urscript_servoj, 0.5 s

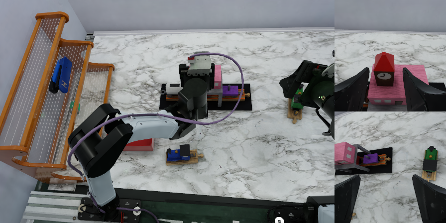R joints 5 52 48 -18 -6 20, 318 -242 233, 89 20 -40, 4 -93 -36, 85. L joints -48 104 57 48 -49 0, 420 32 187, 100 2 0, 2 -100 1, 53. Camera -128 5 865, 49 14 -86, 8 -99 -12
servoj([0.0892, 0.9061, 0.8357, -0.3168, -0.1067, 0.3492]) # right
rq_move(0) # right
servoj([-0.8429, 1.8216, 0.9950, 0.8295, -0.8491, -0.0076]) # left
rq_move(97) # left

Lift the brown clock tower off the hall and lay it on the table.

rq_move(255) # left
